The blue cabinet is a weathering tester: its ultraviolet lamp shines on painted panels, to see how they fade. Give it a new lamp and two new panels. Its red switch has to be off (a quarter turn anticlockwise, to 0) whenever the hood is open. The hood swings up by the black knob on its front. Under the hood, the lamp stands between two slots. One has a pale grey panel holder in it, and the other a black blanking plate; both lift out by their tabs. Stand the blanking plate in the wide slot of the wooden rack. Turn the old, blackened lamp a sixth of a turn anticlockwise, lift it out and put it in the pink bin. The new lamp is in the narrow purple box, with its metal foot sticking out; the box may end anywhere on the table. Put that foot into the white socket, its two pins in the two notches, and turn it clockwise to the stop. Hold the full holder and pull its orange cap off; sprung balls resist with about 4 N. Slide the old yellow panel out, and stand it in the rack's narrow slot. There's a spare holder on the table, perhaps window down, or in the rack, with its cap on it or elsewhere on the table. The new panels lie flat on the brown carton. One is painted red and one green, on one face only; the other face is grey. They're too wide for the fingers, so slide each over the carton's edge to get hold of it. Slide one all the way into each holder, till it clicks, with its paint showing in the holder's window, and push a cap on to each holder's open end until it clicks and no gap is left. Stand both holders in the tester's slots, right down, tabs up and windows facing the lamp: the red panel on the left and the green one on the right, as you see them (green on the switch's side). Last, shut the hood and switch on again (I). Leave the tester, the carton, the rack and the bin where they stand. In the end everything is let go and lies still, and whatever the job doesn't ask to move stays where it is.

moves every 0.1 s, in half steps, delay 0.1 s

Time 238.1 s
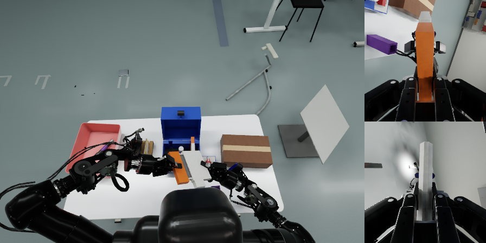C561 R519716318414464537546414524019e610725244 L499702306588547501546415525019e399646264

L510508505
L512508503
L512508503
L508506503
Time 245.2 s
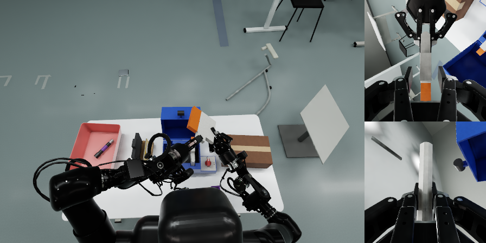C561 R534714358449475582558419511019e602730253 L518697339552550569441580487042e432630274

L516518518e540494504
L518520520e548492501
L516516518504500504500
L515514515
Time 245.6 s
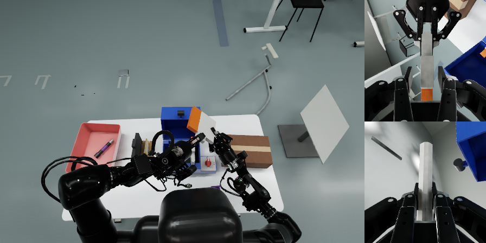C561 R534714358449475582558419511019e602730253 L521699343552549569441580487042e438630275

L509512507
L504508502e512498499
L500504500498500500460e509496495
L500500500500500500460
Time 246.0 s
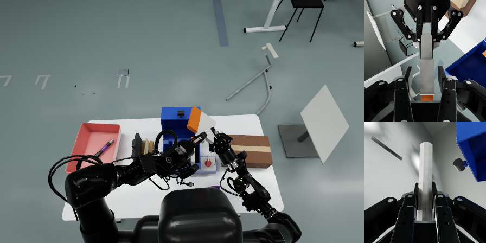C561 R534714358449475582558419511019e602730253 L522701344552550570441580488035e441630276

L500500500500500500471
L502500498500500500481
L502500498500500500481
L502500498500500500481
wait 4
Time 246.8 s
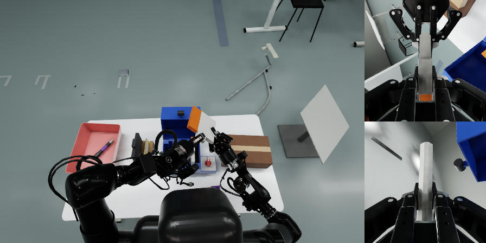C561 R534714359449475582558419511019e602730253 L522701344551550570441579487019e442630275

R500502500500500500520
R500502500500500500520
R502502500498500500516
hold
R504504502
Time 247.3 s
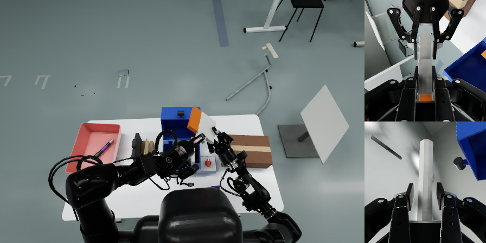C561 R534714358448475582558419511037e602730253 L522701344552550570440579487019e442630275

R504504502
R504504502
R502504502
R504504502
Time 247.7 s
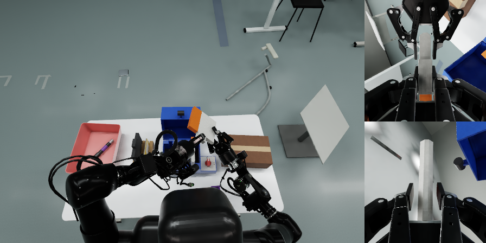C561 R534714358448475582558419512037e603730253 L522701344552550570440579487019e442630275

R511508489
R520512476
R530522459499496494500 L492500503495494493490
R535528447499492488500 L485500505489486487490e496496496
R526536460496480474500 L471504507480474478490e484500498
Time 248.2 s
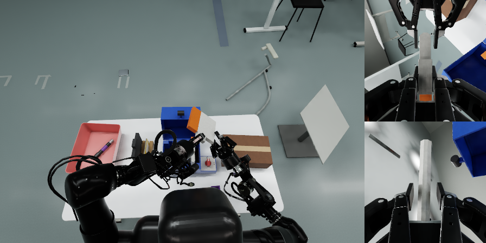C561 R537716352446476580556418513037e607727248 L521701344551550570444581483019e441630276

R512540475496470459500 L461508506474466473490
R513538487496468453500 L455512506471460469490
R509538491496466453500 L457514504469460469490
R511536491496466453495 L458514502469460469490
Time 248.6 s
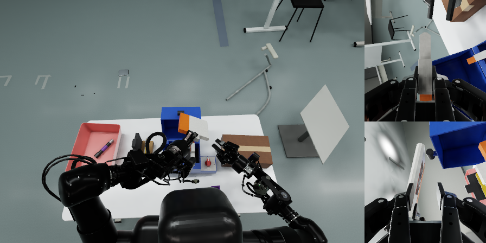C561 R539723346425496566527407525037e617714248 L513703346543554572469584455019e436632276

R511536489496466453495 L458514502471458467490
R511534489496466453500 L460516500471456469490
R513534489496466453500 L460518500471456469490
R515528489498468458500 L464516503473456469490e474524516
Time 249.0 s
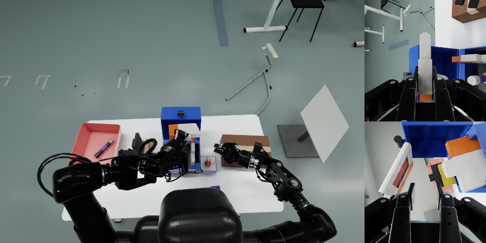C561 R540731342414526543487406530033e621703257 L504706346533561572507574433019e429635279

R517522492496468461500 L463518507473454471490
R515514495497476472500e494460546 L467518509473452471490
R512508501498484480500e495464534 L467516513474452473490
R508506501497492490500 L469516513476452474490
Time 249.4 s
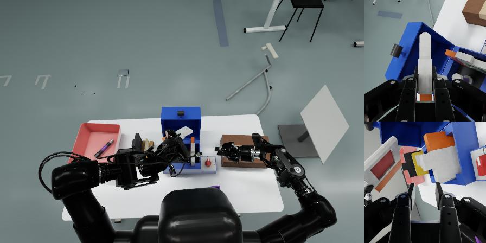C561 R542735340416548524458413527033e620696266 L495710347522570568546554430019e426638281

R504500504 L471516511478450474490
L473518509478450476490e531482495
L475520510478452476490e537478491
Re502482502 L475518514482450478490
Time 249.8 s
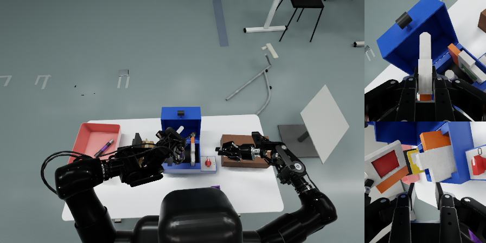C561 R543735340416550522455414526033e620694268 L489715348512579561579529446019e429638281

Re502480502 L475522512480448478490
R504502502 L479534506480448480490
R504502502 L479536506482446482490e563484494
L485546505485454487490e558496503
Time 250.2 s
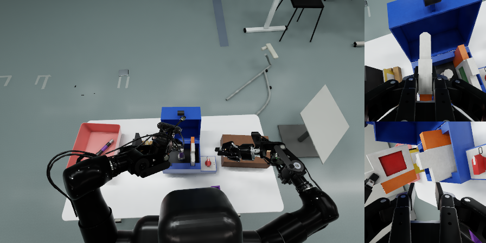C561 R543735340416550522456414526033e620692268 L484721348504586550597508479019e436636282

L489554507489464489490
L496558502492480495490
L496554500496494500490
L500532498e526502500
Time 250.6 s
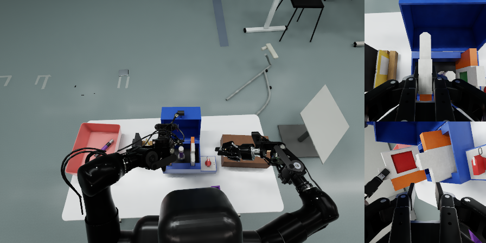C561 R543735340416550522455414526033e620692268 L482731349499589545600501500019e444638284

L498514498e521492494
hold
hold
hold
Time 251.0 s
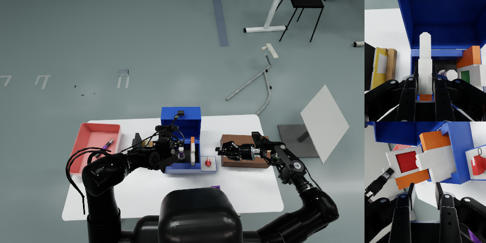C561 R543735340416550522455414526033e620692268 L482734349499590544600501500019e446638284

L500502502
L500504502
L498506502
L498508502e531490487
L498510502e538488485
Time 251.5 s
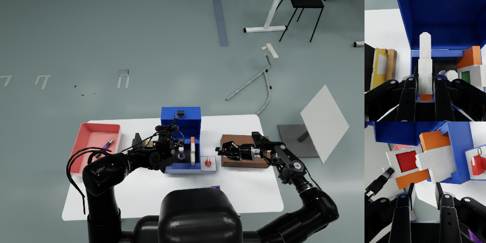C561 R543735340416550522455414526033e620692268 L482735349500590544600500500019e447638284

L498502504
L500504500
L500506500
L500508500e516498496
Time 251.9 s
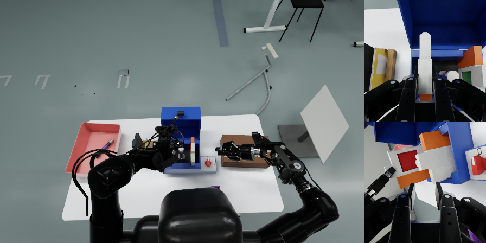C561 R543735340416550522455414526033e620692268 L482736349499590544600501500019e451637282

L498508500e518498496
L500506500
L500506500
L500508500
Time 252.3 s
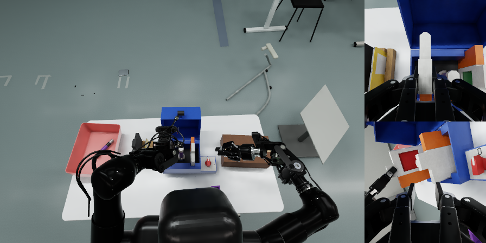C561 R543735340416550522455414526033e620692268 L482737349499590544600501500019e454637282

L498508500
L498512498
L498516500
L500516498
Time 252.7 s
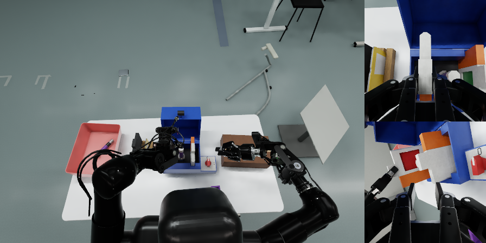C561 R543735340416550522455414526033e620692268 L482738349499590544600501500019e454637283

L500516500
L500516500
L498514500
L498514500
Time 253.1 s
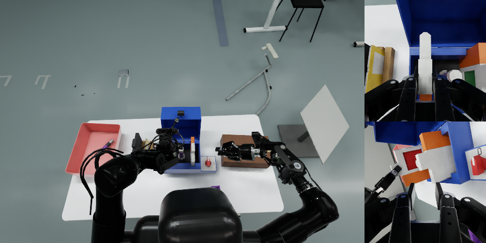C561 R543735340416550522455414526033e620692268 L482741349499590544600501500019e455639284

L498516500
L500516498
L500516498
L500516500
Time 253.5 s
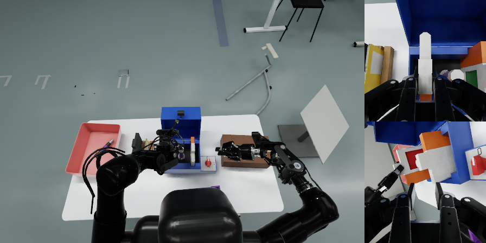C561 R543735340416550522455414526033e620692268 L482744349499590544600501500019e455640285

L498514500
L498514500
L500516500
L500516500e493514511
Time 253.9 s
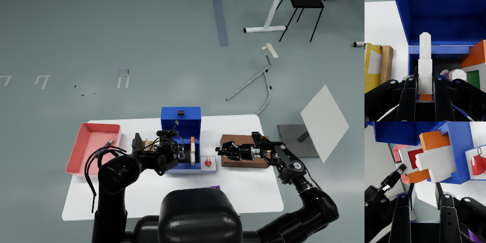C561 R543735340416550522455414526033e620692268 L482746349499590544600501500019e455642286

L500514500e489514513
L500516500
L500514500
L500514500
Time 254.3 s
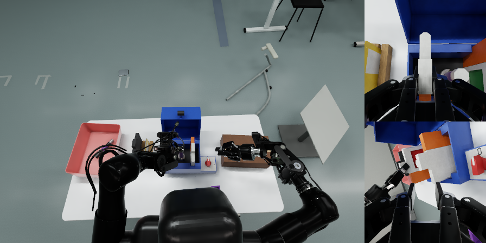C561 R543735340416550522455414526033e620692268 L482749349499590544600501500019e454644288

L500516500
L498514500
L500514500
L500516500
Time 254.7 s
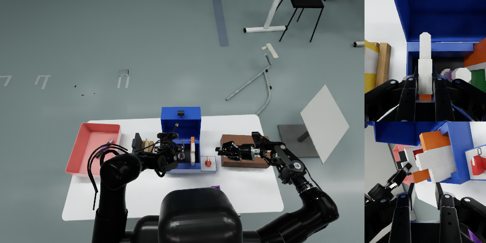C561 R543735340416550522455414526033e620692268 L482752349499590544600501500019e455646289

L500516500
L498512500
L498510500e489510509
L500510500e489512509
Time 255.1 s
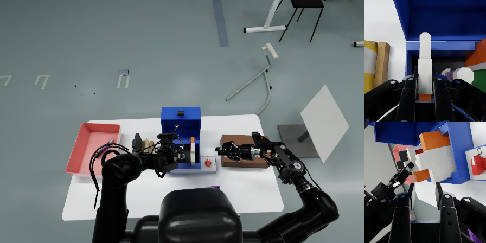C561 R543735340416550522455414526033e620692268 L482754349499590544600501500019e455647290

L500510500
L500506500
hold
hold
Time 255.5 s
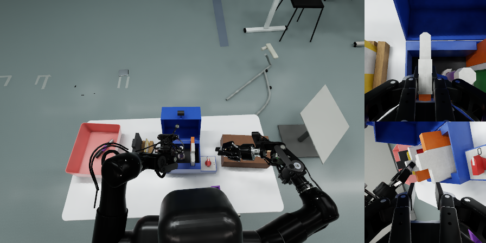C561 R543735340416550522455414526033e620692268 L482755349499590544600501500019e454649291

hold
R492508497503500490500 L500502498500500500520
R486518495504500482500 L500502498500500500520
R481530490507494469500 L500502498498500500516
R483544488508490455500
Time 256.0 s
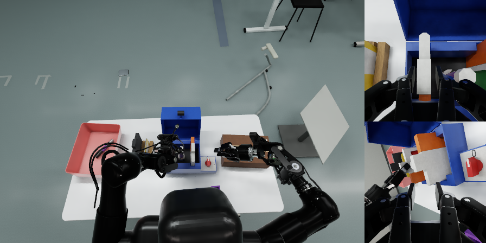C561 R542739340422559523447419525033e619691269 L482755350499589545600501500036e454648291

R485542489507480450500e477466548 L501486490
R493542493505472450500e468462561 L500472482
R504538500501470450500 L500446482505504494500
R504534500499470450500 L498428484507506491500
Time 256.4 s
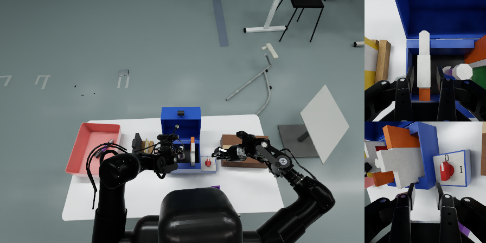C561 R542749338446582516418444513033e614685278 L482751347500590544600500499038e452645289

R500536504498474458500 L502416518518510484510
R496542504495478463500 L509410551526514478510
R490542503496488480500e448474541 L512416565530510483513
R486536503501496494500 L519420570529504489508
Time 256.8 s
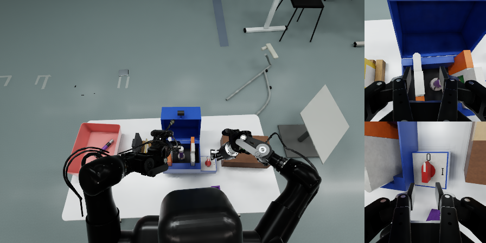C561 R542757339468595506405468500033e603675291 L484735353514581556599490490048e445638284

R494522501 L536428570528500497508
R494508497 L546430571530498501505
Re485472507 L554454567527494507500e555522515
Re481466506 L552472567527488511500e570538523
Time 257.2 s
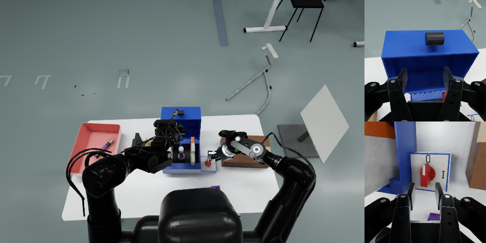C561 R540761339470595506405470499033e600674293 L491720369515567573599490489057e448638284

L536506548513494507500
L519526534
R496498500 L500520520
R496498500e490486503 L499510506
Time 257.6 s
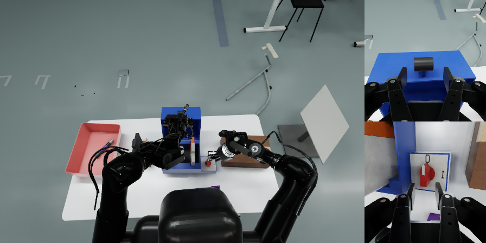C561 R541761339470595506405470499033e598670293 L497719378510560579600495492057e457644288

Re492486503
L498504498
L498504498
hold
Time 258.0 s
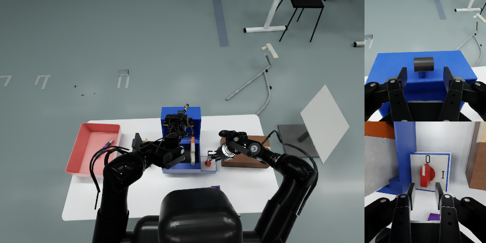C561 R541761339470595506405470499033e597669294 L497720379510560579600495492057e457645288

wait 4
L501508512
L502516522
L503522530
L503526532
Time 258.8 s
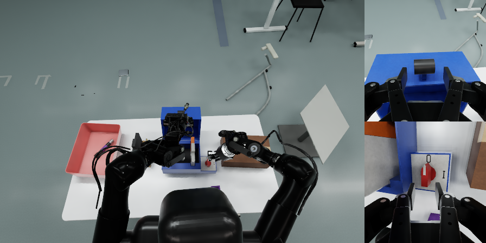C561 R540761339470595506405470499033e597669294 L497722382510561579600495492057e458648290

L503524532
L503522528e494538522
L502512516e489524515
L500508504
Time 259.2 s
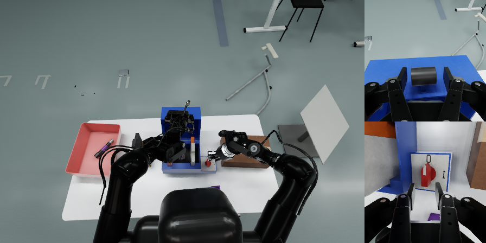C561 R540761339470595506405470499033e597669294 L498726388510560579600496491057e459654293

L498500502500500498475
L498498500500500498475
L498500500498500498484
hold
